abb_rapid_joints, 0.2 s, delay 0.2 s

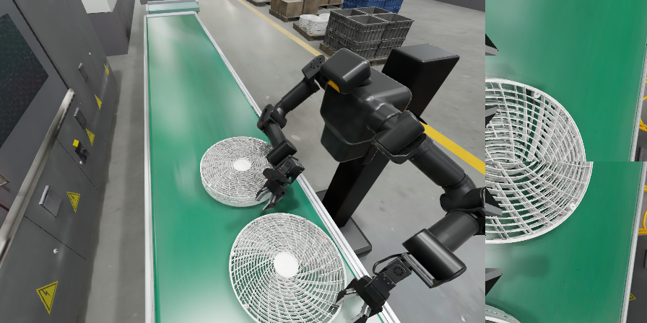R joints -45 -9 77 -100 -91 23 -80, 420 134 158, 67 17 -72, 24 -97 0, 50. L joints 49 42 50 -118 64 50 6, 309 577 157, 68 17 -72, 25 -97 1, 50. Camera 655 615 973, -20 -66 -72, -95 30 0
T_ROB_R: MoveAbsJ [-45.0,-9.4,76.6,-99.5,-90.8,22.6,-79.6], vmax, fine, tool0;
T_ROB_R: g_MoveTo 49.9;
T_ROB_L: MoveAbsJ [49.3,42.0,50.1,-118.4,63.8,49.8,5.6], vmax, fine, tool0;
T_ROB_L: g_MoveTo 49.9;

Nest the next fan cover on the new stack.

Stop;
